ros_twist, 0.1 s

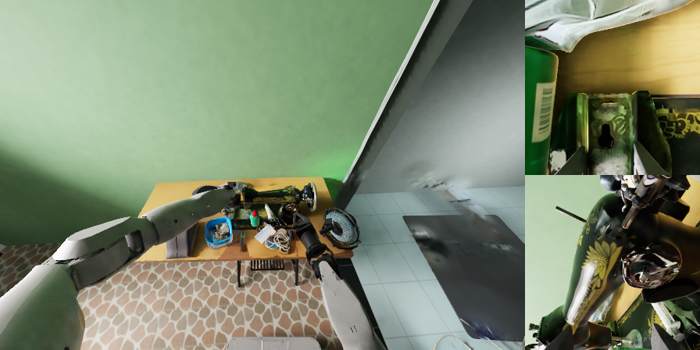R 521 -88 179, 95 21 -22, -11 -44 -89, 45. L 706 223 16, 41 1 -91, 0 -100 -1, 28. Base. Camera 156 61 788, 71 0 -70, 0 -100 0

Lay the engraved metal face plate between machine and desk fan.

right_twist: {linear: {x: 0.000, y: 0.000, z: 0.000}, angular: {x: 0.00, y: 0.00, z: 0.00}}
right_gripper: {position: 0.045}
left_twist: {linear: {x: 0.050, y: -0.022, z: 0.022}, angular: {x: -0.49, y: 0.01, z: -0.34}}
left_gripper: {position: 0.000}
cmd_vel: {linear: {x: 0.000, y: 0.000}, angular: {z: 0.00}}
